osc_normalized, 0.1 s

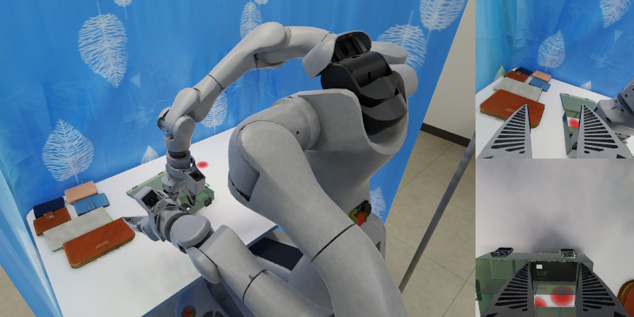R 394 161 28, 10 2 -99, -17 99 1, 88. L 350 298 159, 92 0 -40, 13 -95 29, 94. Camera -309 504 756, 63 -53 -56, -64 -77 0

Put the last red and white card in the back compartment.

[-0.001, 0.002, 0.070, 0.000, 0.000, 0.000, -0.57, 0.000, 0.000, 0.000, 0.000, 0.000, 0.000, -0.58]
